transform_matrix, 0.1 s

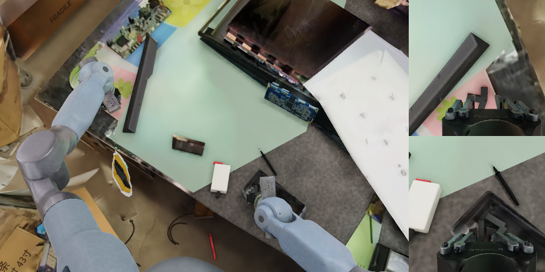R 452 95 312, 34 26 -90, 60 -80 0, 17. L 416 685 343, 8 15 -99, -90 44 0, 37. Camera 100 73 1669, 29 19 -94, 56 -83 0
right matrix: 0.722 0.602 0.340 0.452 0.545 -0.798 0.257 0.095 0.426 0.000 -0.905 0.312; gripper: 0.017
left matrix: -0.428 -0.900 0.078 0.416 -0.887 0.435 0.154 0.685 -0.172 -0.004 -0.985 0.343; gripper: 0.037

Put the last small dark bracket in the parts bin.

right gripper: 0.016
left matrix: -0.426 -0.902 0.074 0.418 -0.889 0.432 0.154 0.689 -0.171 0.000 -0.985 0.319; gripper: 0.038
